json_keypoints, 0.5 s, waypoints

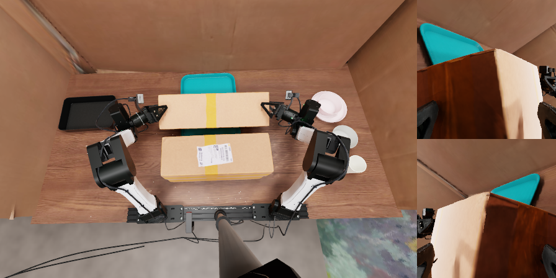R 464 -233 140, 60 79 -14, 48 -48 -73, 94. L 459 247 138, 60 -79 -15, -46 -49 74, 94. Camera 30 35 900, 33 0 -94, -2 -100 -1
{"right": {"points": [392.4, -328.3, 156.7, 436.6, -205.6, 182.1, 491.0, -260.9, 98.5]}, "left": {"points": [387.8, 341.3, 155.6, 433.1, 218.9, 180.3, 485.5, 274.2, 95.6]}}

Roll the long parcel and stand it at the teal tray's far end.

{"right": {"points": [374.2, -305.7, 189.8, 400.4, -179.1, 219.7, 470.6, -226.6, 144.1]}, "left": {"points": [372.3, 318.9, 189.5, 400.5, 192.6, 219.6, 469.0, 240.9, 142.3]}}
